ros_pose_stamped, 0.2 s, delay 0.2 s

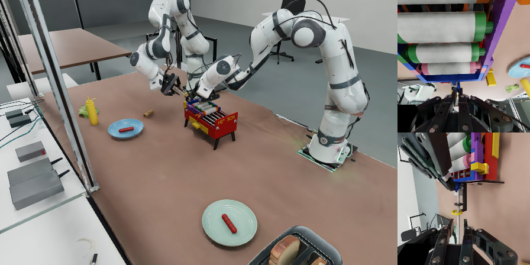R 346 -241 190, -72 0 -70, 70 -7 -71, 23. L 319 -149 187, -4 -73 -68, 100 -7 2, 4. Camera 1126 908 806, -53 -65 -55, -78 63 0
right_pose: {position: {x: 0.3457, y: -0.2410, z: 0.1895}, orientation: {x: -0.676, y: -0.626, z: 0.284, w: 0.266}}
right_gripper: {position: 0.0226}
left_pose: {position: {x: 0.3185, y: -0.1490, z: 0.1872}, orientation: {x: 0.672, y: 0.624, z: -0.286, w: 0.279}}
left_gripper: {position: 0.0041}

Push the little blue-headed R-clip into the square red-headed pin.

right_pose: {position: {x: 0.3458, y: -0.2412, z: 0.1894}, orientation: {x: -0.676, y: -0.626, z: 0.284, w: 0.266}}
right_gripper: {position: 0.0222}
left_pose: {position: {x: 0.3185, y: -0.1489, z: 0.1829}, orientation: {x: 0.672, y: 0.623, z: -0.286, w: 0.279}}
left_gripper: {position: 0.0000}
